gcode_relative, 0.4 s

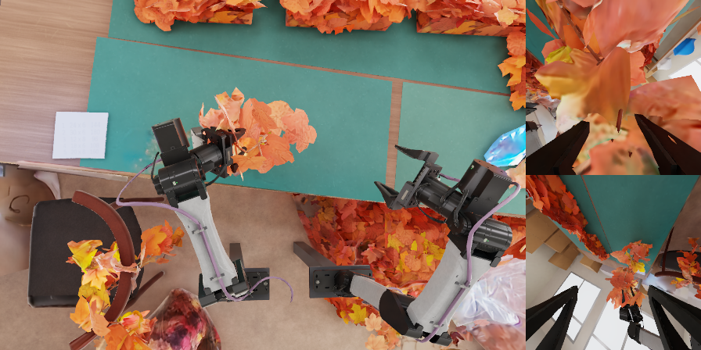R 350 -163 388, 55 50 -67, -84 31 -45, 89. L 414 172 338, 44 -71 -56, 82 7 56, 42. Camera 295 197 1098, 5 -10 -99, 0 -100 10

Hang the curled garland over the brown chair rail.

T1 G91 G1 X0.0 Y0.0 Z0.0 A0.0 B0.0 C0.0 S89.6
T2 G91 G1 X-11.6 Y55.1 Z6.6 A6.6 B-1.3 C7.7 S37.3
